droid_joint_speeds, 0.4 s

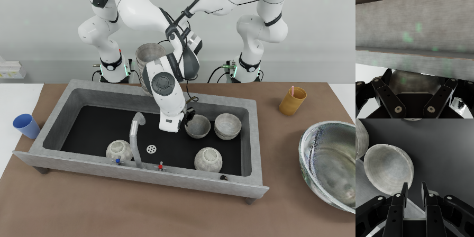R joints 51 28 -25 -91 29 109 -12, 521 -5 110, -21 21 -95, 46 -84 -29, 26. L joints -29 13 -46 -140 135 112 27, 348 -127 135, 87 -48 -10, 48 88 -1, 85. Camera 1046 -44 895, -58 2 -81, 1 100 2

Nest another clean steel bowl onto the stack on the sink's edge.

[0.02, 0.00, -0.03, 0.00, 0.02, -0.01, -0.01, 0.70, 0.00, 0.00, 0.00, 0.00, 0.00, 0.00, 0.00, 0.07]
